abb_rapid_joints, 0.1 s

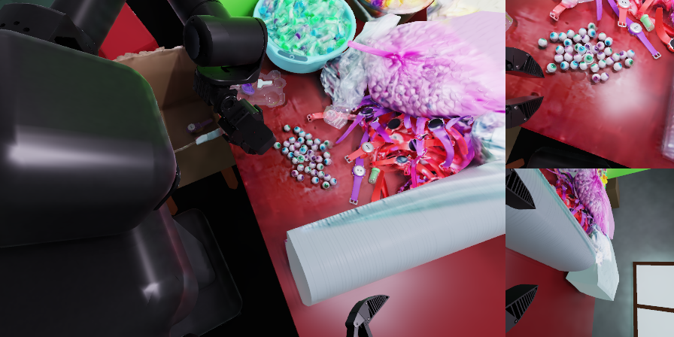R joints 24 -7 -47 -161 -27 61 37, 367 -327 217, 93 27 -26, 27 -96 -2, 94. L joints -92 52 -91 -139 112 76 43, 315 122 81, 32 -16 -93, -93 -22 -28, 25. Camera 153 -173 751, 16 33 -93, 90 -44 0
T_ROB_R: MoveAbsJ [24.3,-7.4,-46.9,-161.0,-27.1,61.3,37.1], vmax, fine, tool0;
T_ROB_R: g_MoveTo 94.3;
T_ROB_L: MoveAbsJ [-92.2,52.2,-90.6,-138.5,112.0,76.3,42.7], vmax, fine, tool0;
T_ROB_L: g_MoveTo 25.4;

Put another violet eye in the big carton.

T_ROB_R: g_MoveTo 94.4;
T_ROB_L: MoveAbsJ [-96.7,24.7,-100.5,-119.5,129.3,68.2,67.4], vmax, fine, tool0;
T_ROB_L: g_MoveTo 26.0;
